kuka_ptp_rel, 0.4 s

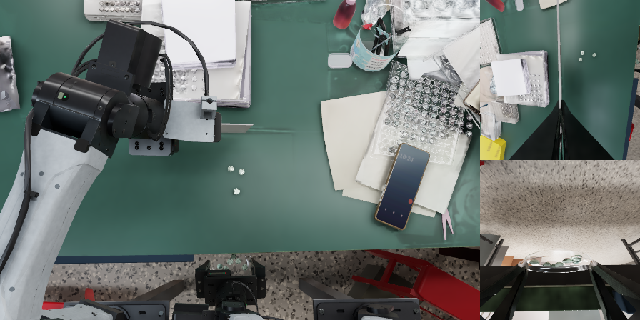R joints 86 109 44 -22 32 -96, 106 22 -43, 53 2 -85, -2 100 1, 92. L joints -19 97 98 -73 9 73, 341 105 216, 24 -25 -94, -97 3 -25, 1. Camera 144 2 797, 23 0 -97, -1 -100 0

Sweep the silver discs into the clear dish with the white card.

R: GRIP(87.2)
L: PTP_REL {A1 -0.14, A2 2.51, A3 2.94, A4 -0.74, A5 -0.20, A6 -0.01}
L: GRIP(0.0)
